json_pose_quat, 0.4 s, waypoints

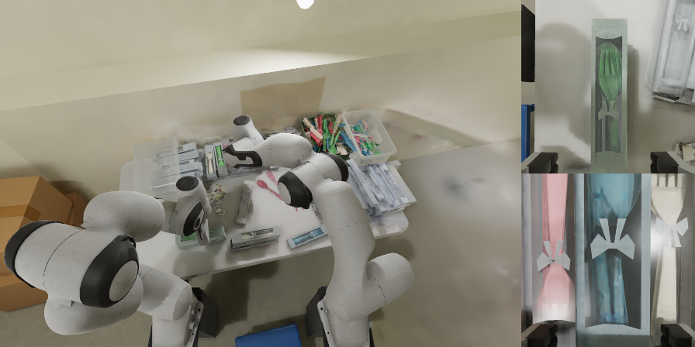R 634 63 39, -1 -1 -100, 20 -98 0, 69. L 267 210 130, -8 -1 -100, 98 20 -8, 62. Camera -164 -18 1148, 55 1 -84, -1 -100 -2
{"right": {"position": [0.634, 0.063, 0.039], "rotation": [0.002, 0.995, 0.099, -0.005], "gripper": 0.069}, "left": {"position": [0.267, 0.210, 0.130], "rotation": [0.027, -0.633, -0.773, 0.031], "gripper": 0.062}}

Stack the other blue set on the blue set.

{"right": {"position": [0.635, 0.063, 0.038], "rotation": [0.003, 0.995, 0.100, -0.001], "gripper": 0.026}, "left": {"rotation": [0.028, -0.633, -0.773, 0.031]}}
